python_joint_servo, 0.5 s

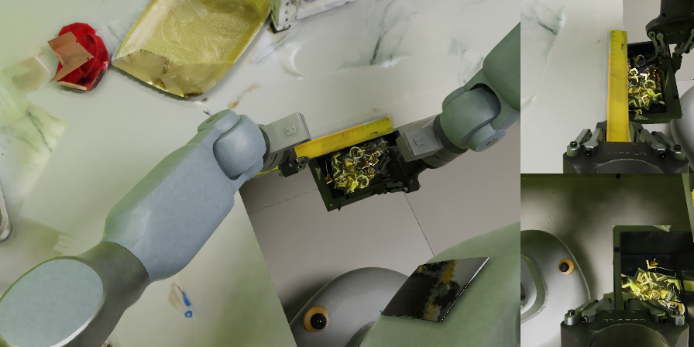R joints 33 23 -131 119 55 -10 10, 228 -236 -74, 19 34 -92, 88 -47 0, 10. L joints 155 79 -91 -86 -44 17 29, 370 -180 14, -11 -50 -86, -85 49 -18, 31. Camera 190 147 978, 21 -23 -95, -75 -66 0
right.servo_j([0.571, 0.393, -2.280, 2.073, 0.952, -0.166, 0.181])
right.gripper.move(0.010)
left.servo_j([2.704, 1.384, -1.588, -1.508, -0.767, 0.288, 0.513])
left.gripper.move(0.031)

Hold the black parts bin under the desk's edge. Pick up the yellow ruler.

right.gripper.move(0.000)
left.servo_j([2.701, 1.379, -1.589, -1.518, -0.767, 0.290, 0.511])
left.gripper.move(0.000)
